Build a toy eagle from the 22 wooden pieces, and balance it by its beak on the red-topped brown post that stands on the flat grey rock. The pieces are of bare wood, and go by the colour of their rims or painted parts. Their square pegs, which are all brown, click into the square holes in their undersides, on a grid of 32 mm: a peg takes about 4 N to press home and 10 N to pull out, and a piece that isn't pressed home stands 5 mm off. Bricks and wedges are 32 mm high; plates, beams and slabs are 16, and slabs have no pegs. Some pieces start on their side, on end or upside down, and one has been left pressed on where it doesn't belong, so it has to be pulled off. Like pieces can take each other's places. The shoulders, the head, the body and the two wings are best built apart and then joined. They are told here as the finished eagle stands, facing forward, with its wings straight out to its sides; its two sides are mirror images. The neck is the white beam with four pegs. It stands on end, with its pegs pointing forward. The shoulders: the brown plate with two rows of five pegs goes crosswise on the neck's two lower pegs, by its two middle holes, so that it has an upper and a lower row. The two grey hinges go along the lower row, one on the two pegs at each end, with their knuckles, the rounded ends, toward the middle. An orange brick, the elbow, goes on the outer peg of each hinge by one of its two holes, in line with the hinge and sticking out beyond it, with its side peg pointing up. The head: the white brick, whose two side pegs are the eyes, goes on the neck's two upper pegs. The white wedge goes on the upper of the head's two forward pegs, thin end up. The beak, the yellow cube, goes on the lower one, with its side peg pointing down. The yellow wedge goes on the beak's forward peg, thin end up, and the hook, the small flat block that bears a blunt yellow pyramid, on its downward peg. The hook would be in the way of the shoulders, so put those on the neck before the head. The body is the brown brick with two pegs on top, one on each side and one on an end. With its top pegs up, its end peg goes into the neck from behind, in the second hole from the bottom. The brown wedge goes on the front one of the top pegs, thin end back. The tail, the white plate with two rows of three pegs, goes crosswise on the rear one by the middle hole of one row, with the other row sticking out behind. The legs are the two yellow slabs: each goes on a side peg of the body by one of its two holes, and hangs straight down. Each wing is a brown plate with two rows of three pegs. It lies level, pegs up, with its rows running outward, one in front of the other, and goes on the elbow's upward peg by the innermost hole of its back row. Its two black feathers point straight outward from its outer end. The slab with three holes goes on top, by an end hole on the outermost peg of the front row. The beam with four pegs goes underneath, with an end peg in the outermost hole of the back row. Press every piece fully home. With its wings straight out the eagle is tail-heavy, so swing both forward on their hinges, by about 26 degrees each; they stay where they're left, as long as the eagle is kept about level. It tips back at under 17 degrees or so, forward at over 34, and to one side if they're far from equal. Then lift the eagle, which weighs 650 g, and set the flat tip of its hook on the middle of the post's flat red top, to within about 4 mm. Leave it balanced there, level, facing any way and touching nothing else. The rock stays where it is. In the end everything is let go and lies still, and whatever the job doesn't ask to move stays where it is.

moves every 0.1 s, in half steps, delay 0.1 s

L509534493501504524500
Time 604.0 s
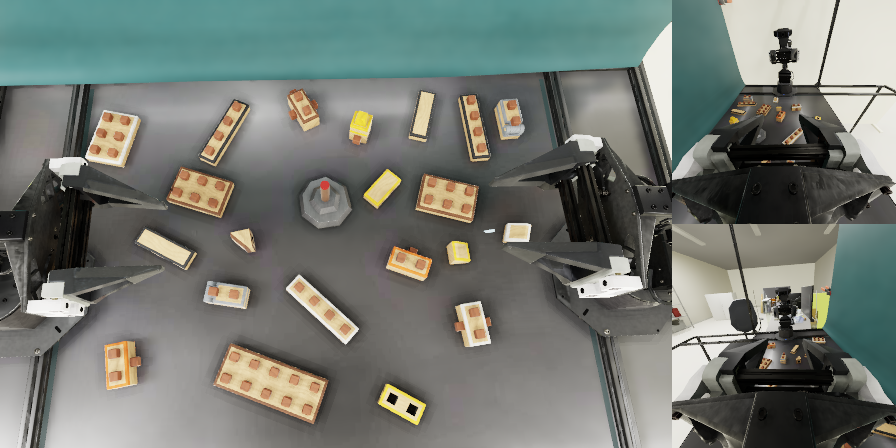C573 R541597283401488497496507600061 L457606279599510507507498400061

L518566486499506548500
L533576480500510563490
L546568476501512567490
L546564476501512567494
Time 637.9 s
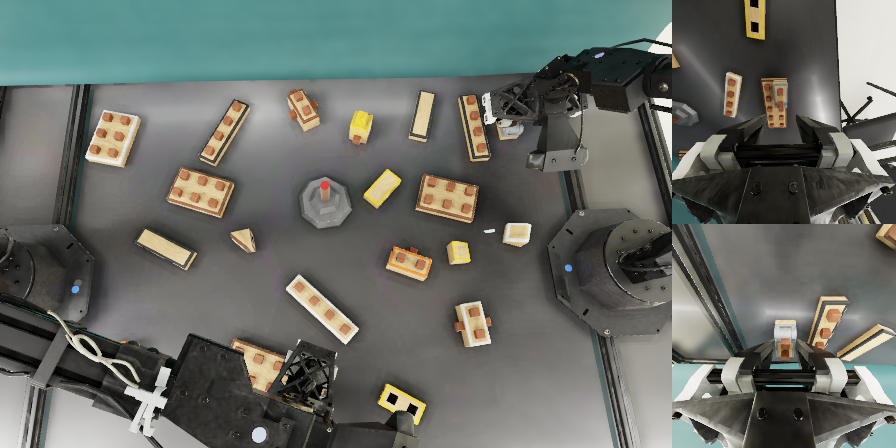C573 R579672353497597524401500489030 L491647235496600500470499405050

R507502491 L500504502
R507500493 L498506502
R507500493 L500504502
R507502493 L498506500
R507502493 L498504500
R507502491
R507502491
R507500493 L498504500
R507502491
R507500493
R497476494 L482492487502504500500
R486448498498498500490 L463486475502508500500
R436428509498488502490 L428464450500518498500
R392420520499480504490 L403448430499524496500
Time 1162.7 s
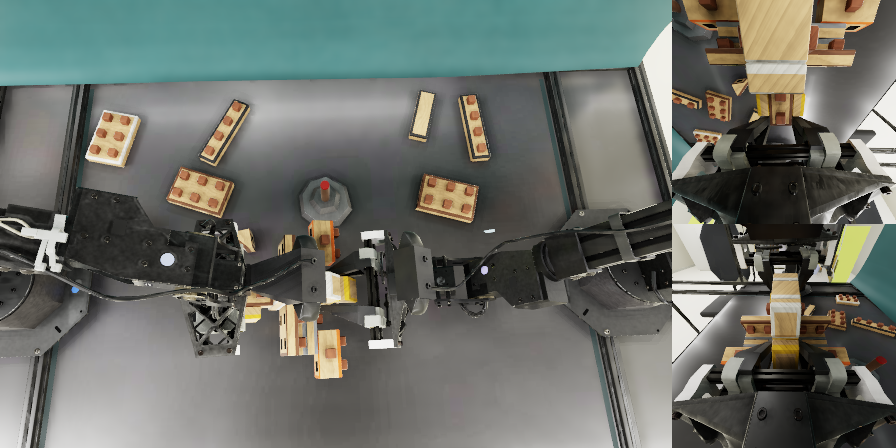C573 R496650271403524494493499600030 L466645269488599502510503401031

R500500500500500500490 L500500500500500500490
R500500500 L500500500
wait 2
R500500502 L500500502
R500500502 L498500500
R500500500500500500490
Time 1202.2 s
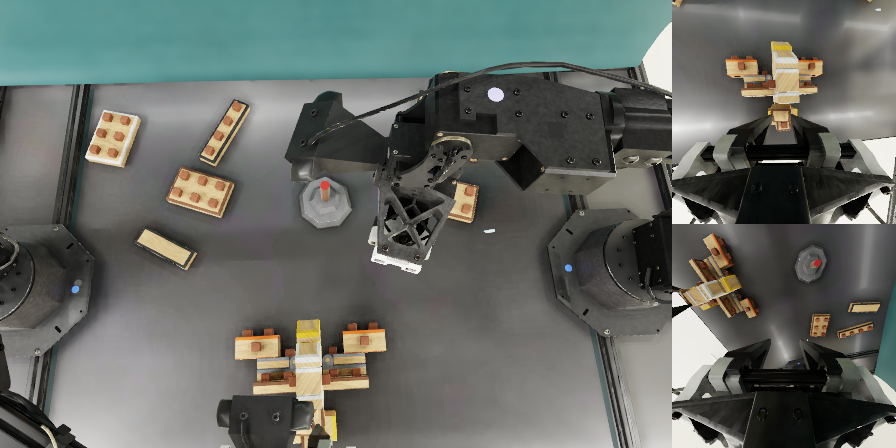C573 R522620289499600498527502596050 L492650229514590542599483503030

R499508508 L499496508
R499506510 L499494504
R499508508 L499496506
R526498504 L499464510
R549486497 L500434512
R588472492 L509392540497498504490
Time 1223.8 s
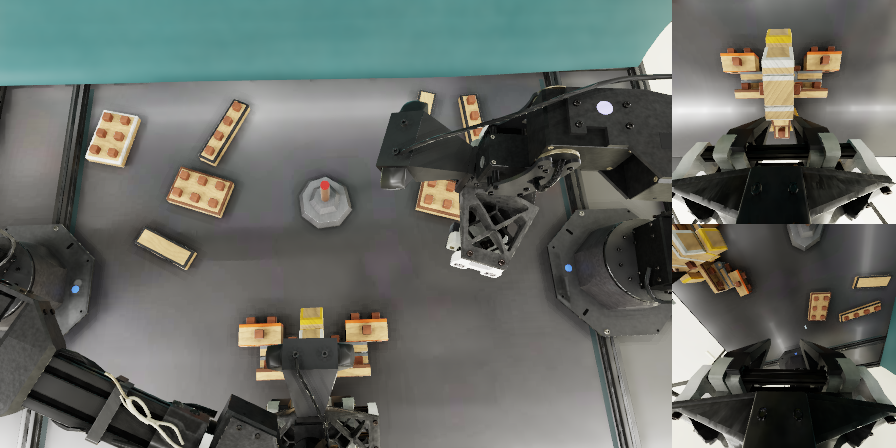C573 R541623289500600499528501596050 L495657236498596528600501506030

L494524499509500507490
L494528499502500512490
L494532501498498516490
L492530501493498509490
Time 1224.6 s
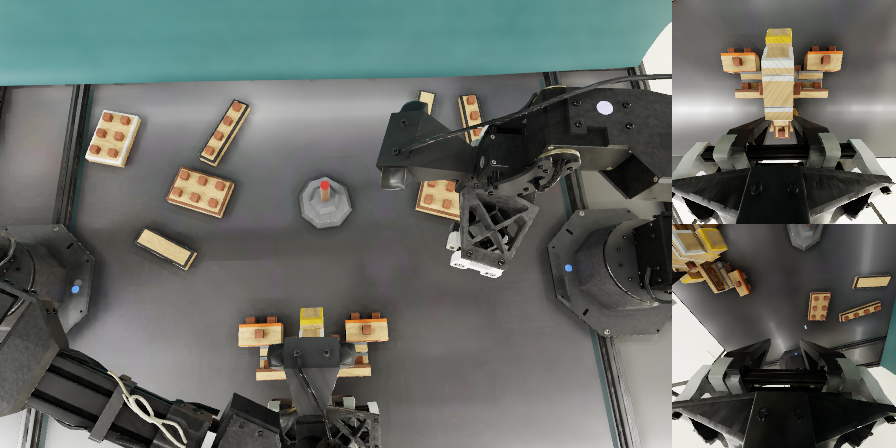C573 R541623289500600499528501596050 L495657236496596528600502506030

L500508500
L498506500
L498508500500500502521
L498508500500500502521
L498506500500500502517
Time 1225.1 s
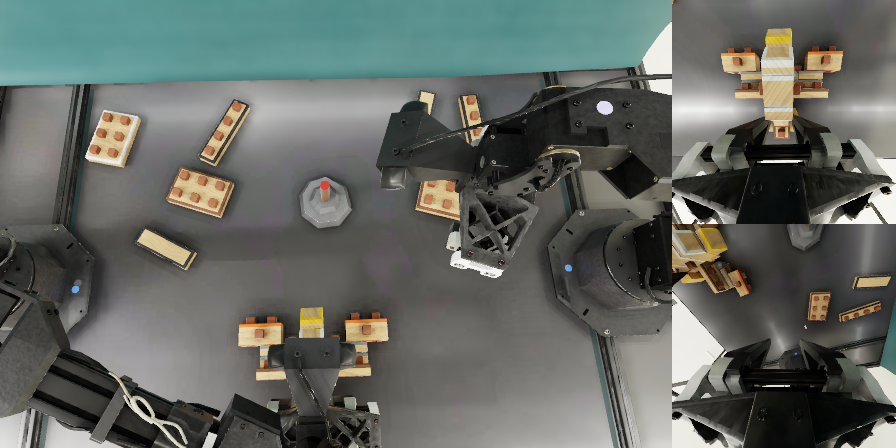C573 R541623289500600499528501596050 L495658236495596528600503506048

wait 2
L499498496
L499500496
R523510495 L499468490
R546520490 L500436484
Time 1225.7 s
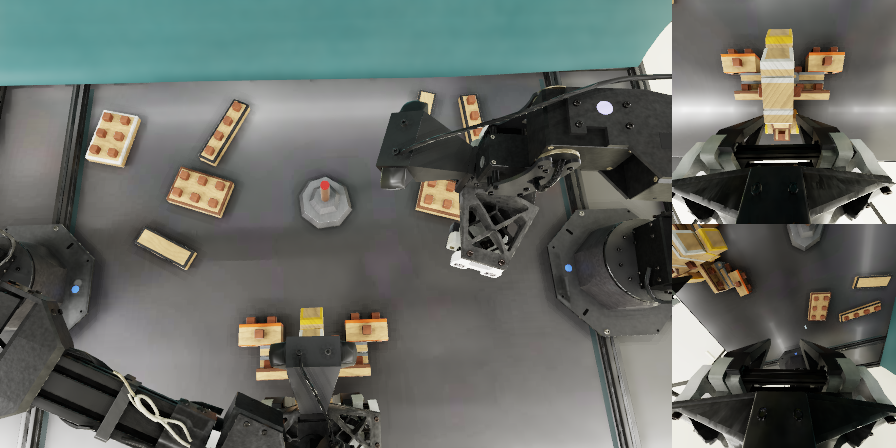C573 R542624289501600499528501596050 L495658237494596529600505507050

R579534485 L507396505497496495506
R598546479 L510374530495492495506
R583552483 L514388577493484493500
R564554487 L514414619491476493500
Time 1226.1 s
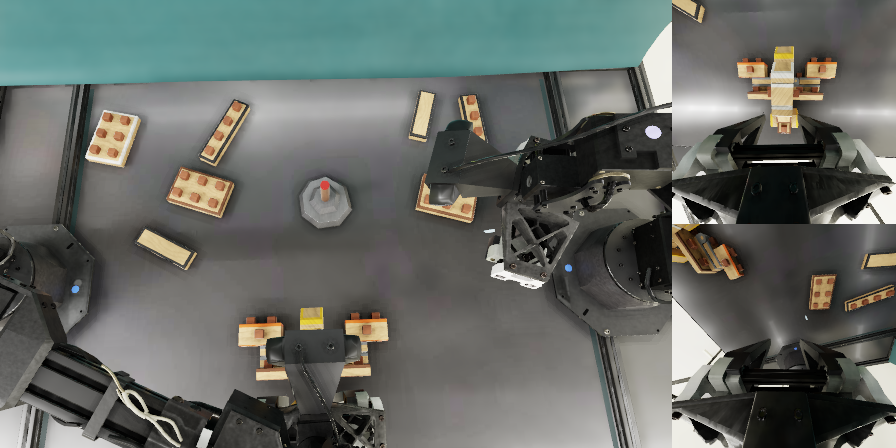C573 R555629287500600499528501596050 L495646239491595528599507509055

R534550499 L507444642491472493500
R515546506 L494462647493472493500
R503538508 L481472641493472495500
R503534510 L473474636493472495500
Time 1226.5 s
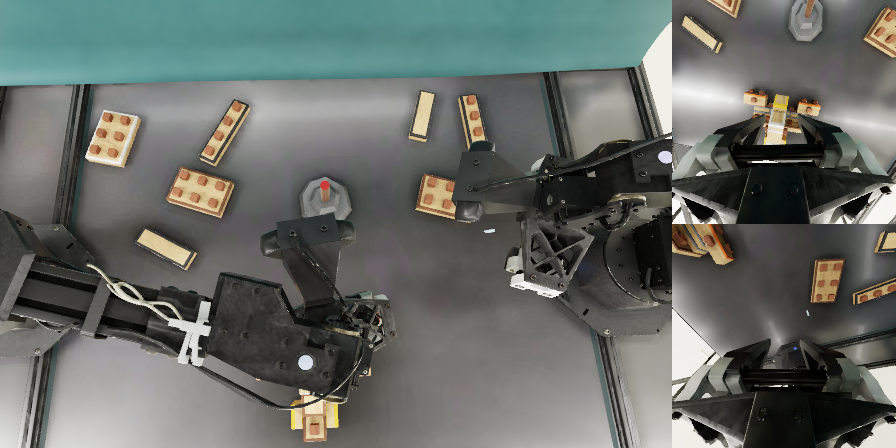C573 R561637286500600499528501596050 L496639264488597523596506526055

R501526508 L464474632493472493500
R503520506 L456478631493470493500
R499512504 L446478628493470491500
R502510502 L439480625495470491500
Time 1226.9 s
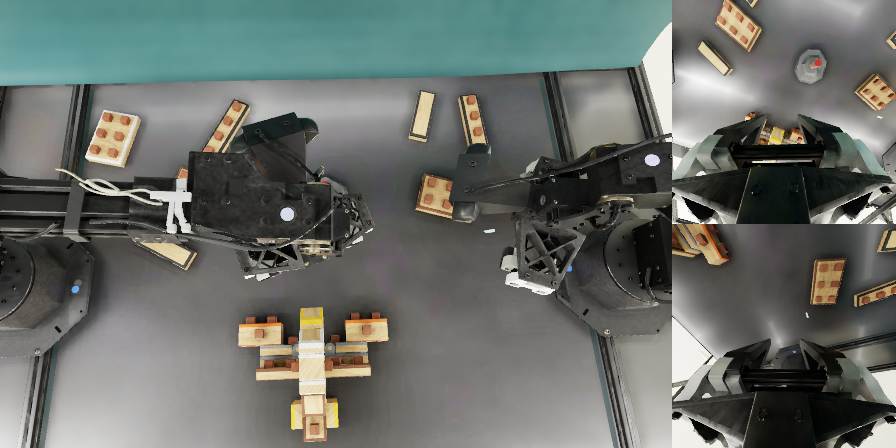C573 R561641287499600499528501596050 L489637289485598516590507543055

R502506502 L427484619495470493500
R502504502 L422486614495470493500
R502506502 L413488605495470491500
R500504502 L405488602495468489500
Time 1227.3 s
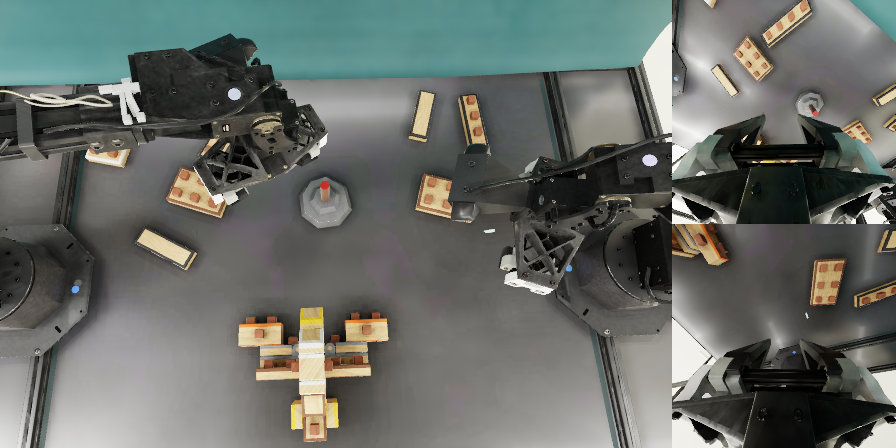C573 R561641287499600499528501596050 L475636311484598510581507559055

R502504502 L396492593495466491500
R502504502 L391496586495464491500
R502504500 L385498575497464492500
R500504502 L380500568497464490500
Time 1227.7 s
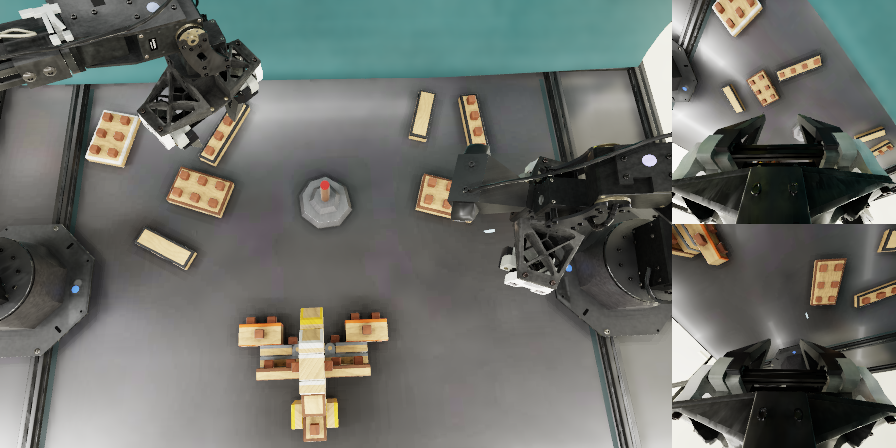C573 R561641287499600499528501596050 L456636328487599504566506574055

R502506500 L373506555499464490500
R502504502 L370508547499462490500
R500504502 L366510534499460490500
R502504502 L366514524499460490500
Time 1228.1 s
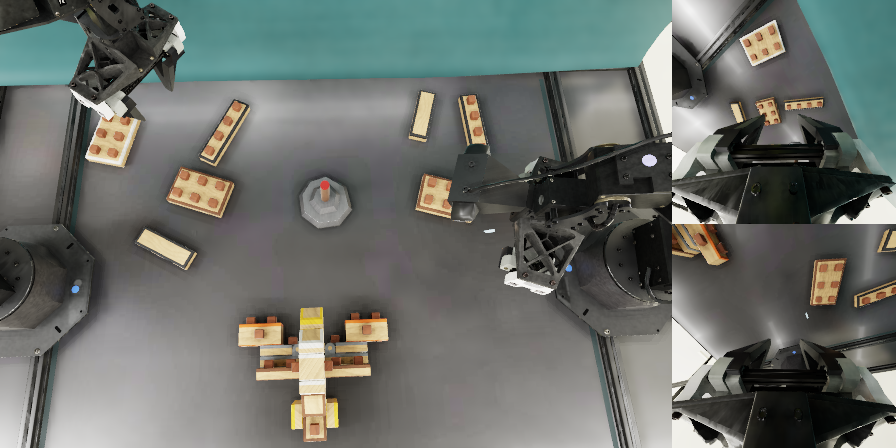C573 R561641287499600499528501596050 L433637338491600500548504588055

R500504500 L365522510499458490500
R502504502 L367530500501456490500
R502504500 L396560492501466492500
R502504502 L426586492501476494500
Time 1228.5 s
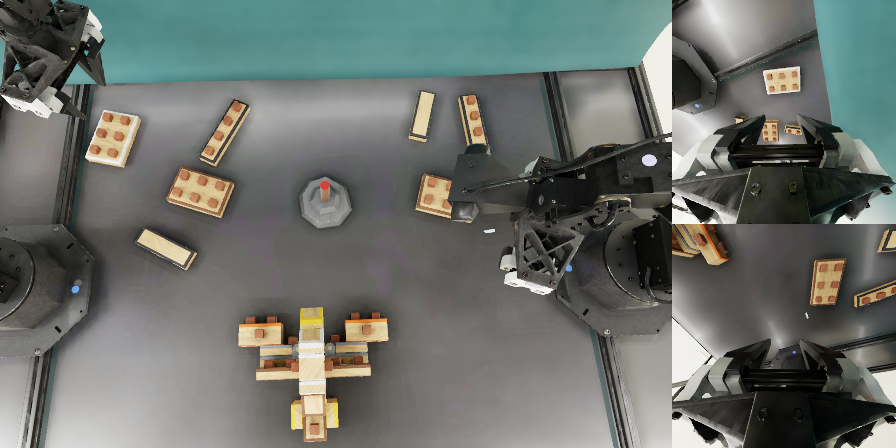C573 R561641287499600499528501596050 L408641340496600498524503597055

R502504502 L467590493501488496500
R502504502 L484584498
R500504502 L494570501
R500504502 L492556503
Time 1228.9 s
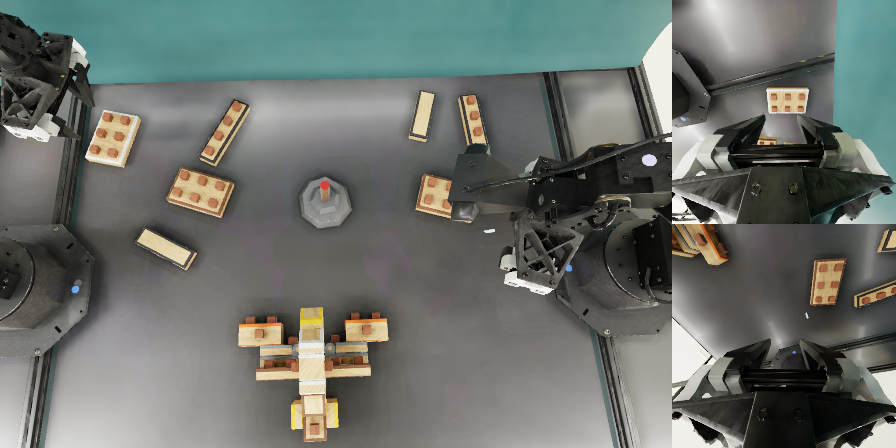C573 R561641287499600499528501596050 L400655339499600499516501599055

R502504500 L492544503
R502506500 L494536501
R502504502 L496528501
R502504502 L496522499
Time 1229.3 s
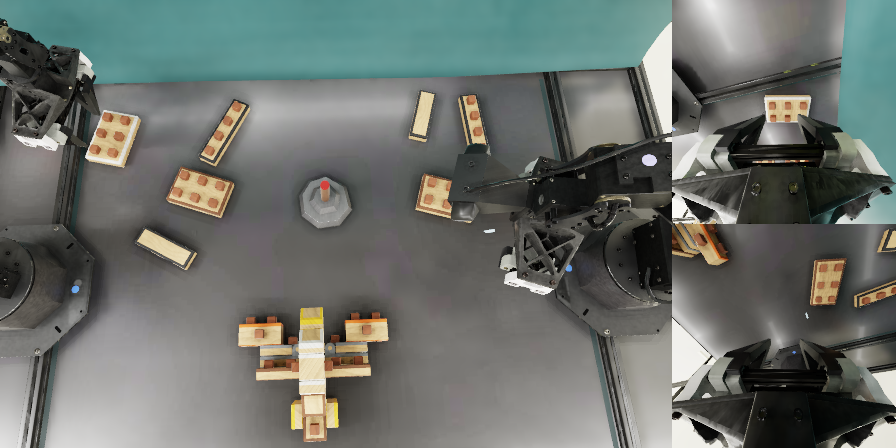C573 R561641287499600499528501596050 L399661339499600499516501599055

L500514500
R502506500 L502512498
L502508498
R502504500 L502508498
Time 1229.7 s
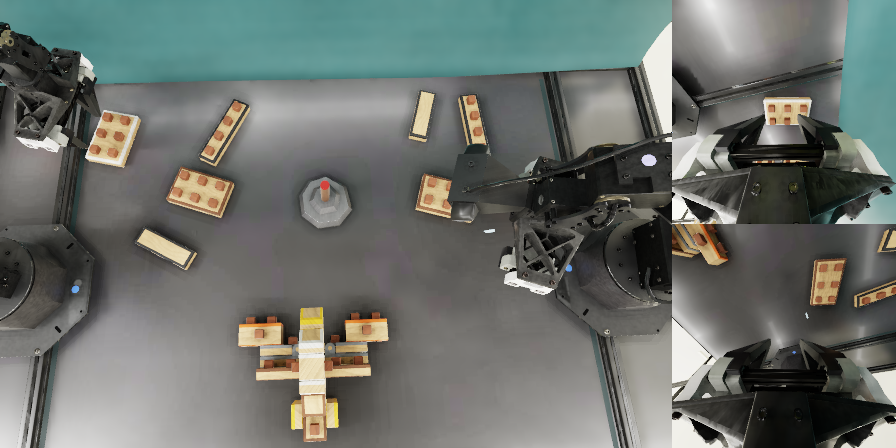C573 R561641287500600499528501596050 L398663339499600499516501599055

L500506498
L502508498
R502504502 L502506500
R502504502 L502508500
L502508498
L504506499
L503508496
L502508498
L502508498
L502508498
L502506498
L502506498
L502504500
L502504500
L502506500
hold
L502504500
L502504498
L502504500
hold
L502504500
L508512497
L515522490500502500500
L515526490
L514528490
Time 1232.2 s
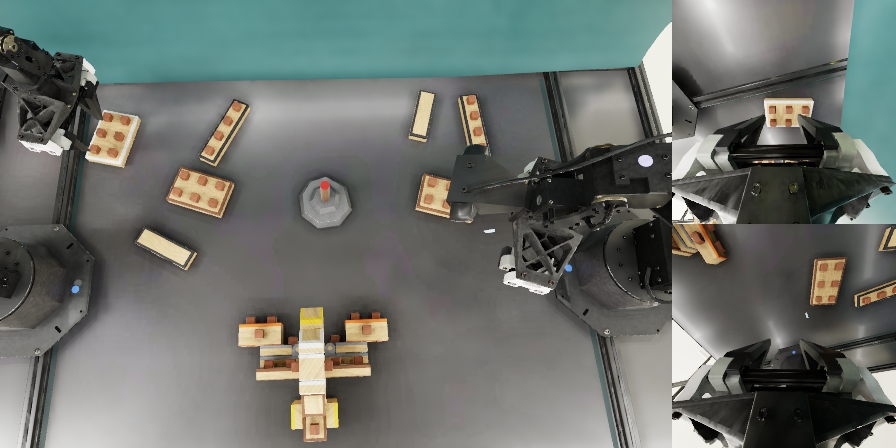C573 R562642288500600499528501596050 L399665338499600499516501599055

L505528495
L501530496
L498528498
L496524499
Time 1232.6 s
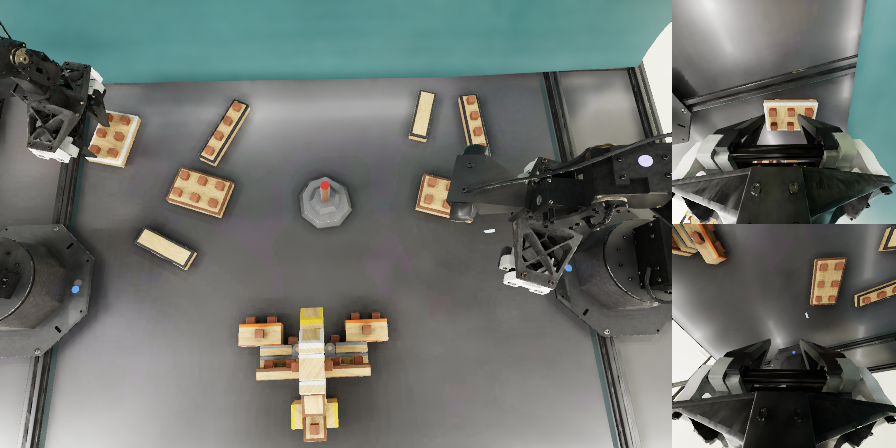C573 R562642288500600499528501596050 L399669338499600499517501599055

L496516499
L496514497
L497512495
L500508498
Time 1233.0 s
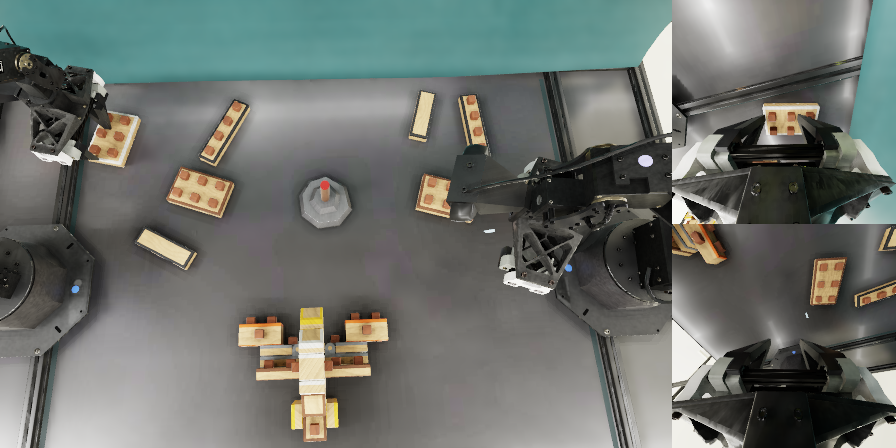C573 R562642288500600499528501596050 L399671338499600500517501599055

L500506498
L501506496
L500504498
L501506496
hold
L500504498
hold
hold
hold
hold
L500504498
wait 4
L503504496
L503504496498502500460
L504504499498502500460
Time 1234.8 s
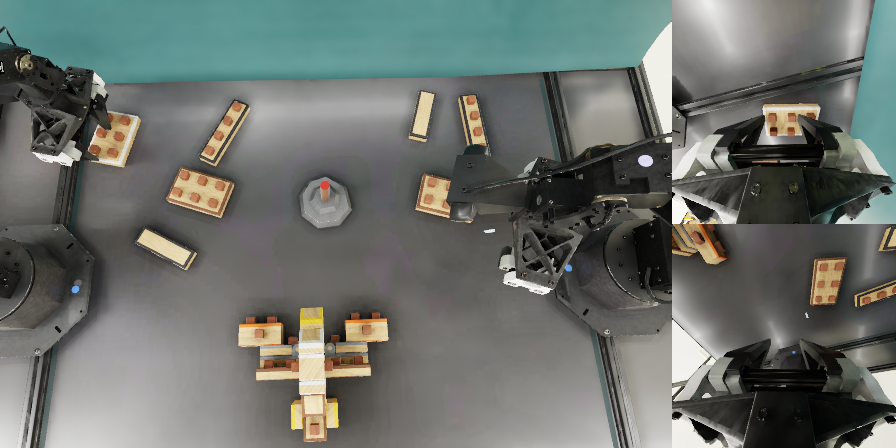C573 R562642288500600499528501596050 L399672338499600500517500599050

L501502496498502500460
L501504496498502502460
L501504496498500502460
L503504496
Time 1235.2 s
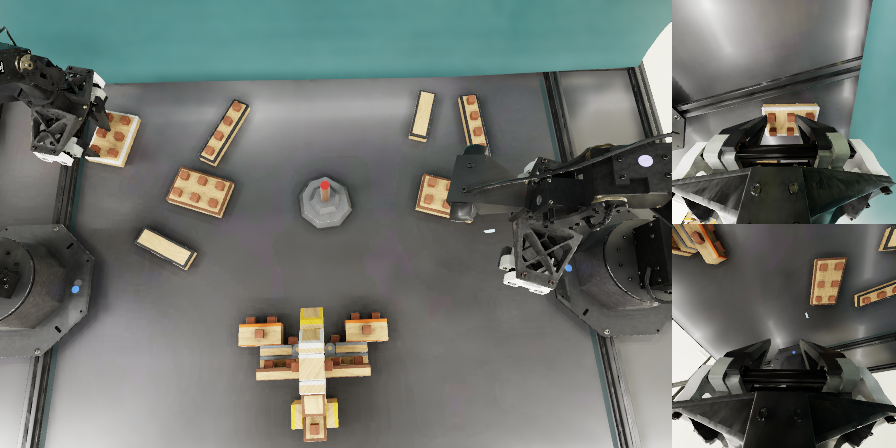C573 R562642288500600499528501596050 L399672338499600500517500598045

L501502496
L503502496
L501504496
L501504496
L503504496
L501504496
L501504496
L503504496
L501502496
L501502496
L501504496
L501502496
L503504496
L500504498
L501504494
L501504494
L501504496
L501504494
L502478488
L502452482
L506406473
L512370469
L536356475504510501490
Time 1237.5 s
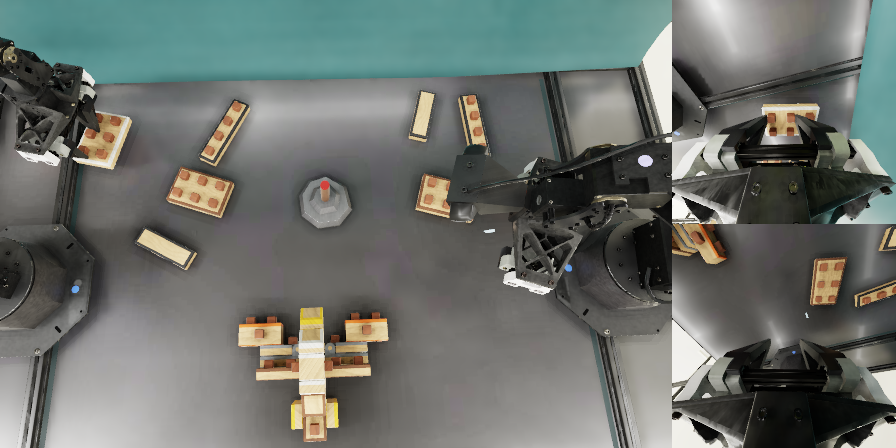C573 R562642288500600499528501596050 L398659333498600497517503599045

L557358482506518501490
L596392491506532501490
L623422501508538503490
L642452493508542503490
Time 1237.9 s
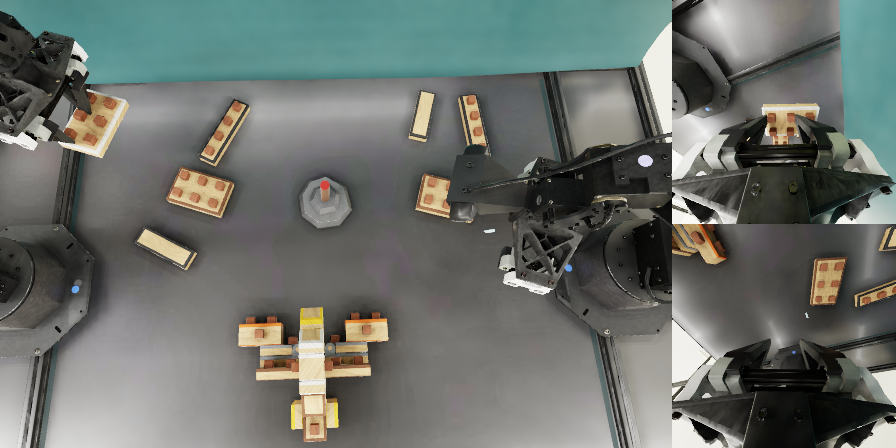C573 R562642288500600499528501596050 L412641330496600499532502595045

L650464484508544503490
L649472470508542501490
L647474457510542501490
L641474443510540501490
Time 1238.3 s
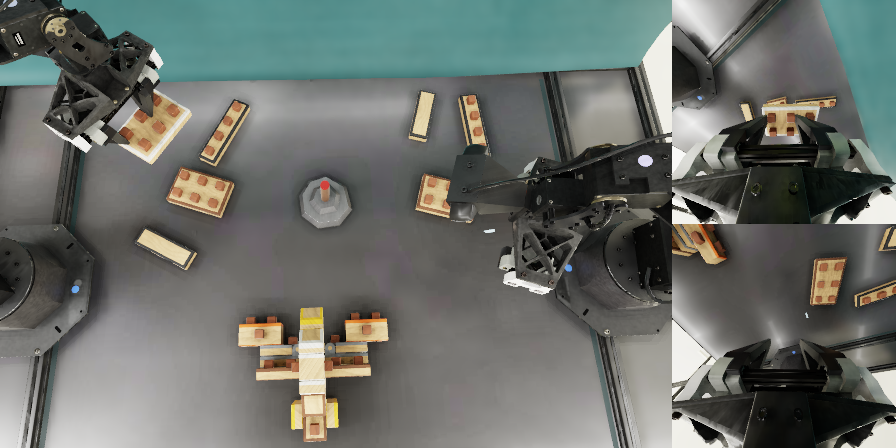C573 R562642288500600499528501596050 L433638326494600503552500585045

L639474430510538499490
L630474417508538497490
L624476408508536497490
L613476398508534497490
